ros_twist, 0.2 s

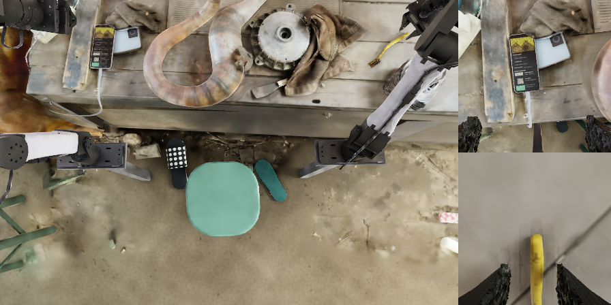R 390 -610 29, -2 8 -100, -87 -50 -2, 36. L 272 367 294, 48 -6 -88, -16 -99 -2, 78. Camera -168 -30 904, 19 0 -98, -1 -100 -1

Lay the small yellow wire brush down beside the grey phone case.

right_twist: {linear: {x: 0.003, y: -0.001, z: -0.009}, angular: {x: 0.00, y: 0.00, z: 0.00}}
right_gripper: {position: 0.036}
left_twist: {linear: {x: 0.000, y: 0.000, z: 0.000}, angular: {x: 0.00, y: 0.00, z: 0.00}}
left_gripper: {position: 0.077}
